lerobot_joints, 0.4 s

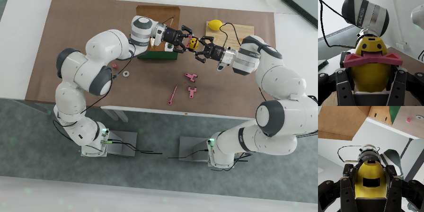R joints 28 -12 -25 -149 102 107 16, 464 -147 248, 27 96 -1, -89 25 -38, 56. L joints -49 21 16 -106 -101 96 146, 451 -152 274, -31 -95 0, -89 29 -34, 59. Camera -141 -8 1182, 26 1 -97, 8 -100 1
{"right_j1.pos": 27.7, "right_j2.pos": -12.0, "right_j3.pos": -24.7, "right_j4.pos": -149.1, "right_j5.pos": 101.9, "right_j6.pos": 106.9, "right_j7.pos": 16.3, "right_grip.pos": 64, "left_j1.pos": -49.0, "left_j2.pos": 21.0, "left_j3.pos": 15.9, "left_j4.pos": -105.9, "left_j5.pos": -101.5, "left_j6.pos": 96.4, "left_j7.pos": 146.1, "left_grip.pos": 67}

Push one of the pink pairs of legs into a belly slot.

{"right_j1.pos": 27.7, "right_j2.pos": -12.0, "right_j3.pos": -24.7, "right_j4.pos": -149.1, "right_j5.pos": 101.9, "right_j6.pos": 106.9, "right_j7.pos": 16.3, "right_grip.pos": 18, "left_j1.pos": -49.0, "left_j2.pos": 21.0, "left_j3.pos": 15.9, "left_j4.pos": -105.9, "left_j5.pos": -101.5, "left_j6.pos": 96.4, "left_j7.pos": 146.1, "left_grip.pos": 22}
